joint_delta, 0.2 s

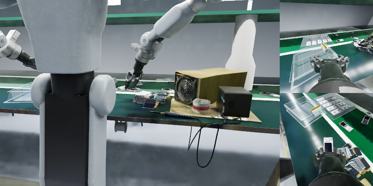R joints -153 -40 81 112 83 -26 5, 423 -97 82, 26 42 -87, 85 -53 0, 57. L joints 128 -72 -74 -137 -29 30 30, 306 337 184, 80 -22 -55, -26 -97 1, 102. Camera -615 -354 323, 95 18 -25, 19 -98 0

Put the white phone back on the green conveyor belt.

R503429508423631517565489
